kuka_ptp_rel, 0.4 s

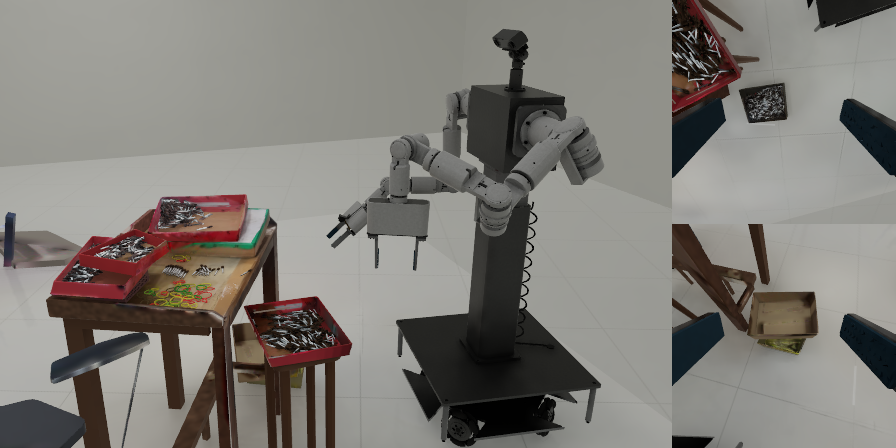R joints -98 78 101 -96 24 44 -14, 522 -416 56, 74 1 -68, 2 -100 1, 94. L joints -147 -66 144 -88 -58 107 58, 492 389 296, 0 0 -100, -95 30 -1, 94. Torso joints 113. Base. Camera 931 1866 970, -17 -92 -34, -98 18 0

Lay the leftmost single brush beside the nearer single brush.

SET_base({forward 19.5, left 4.5, turn_left -1.67})
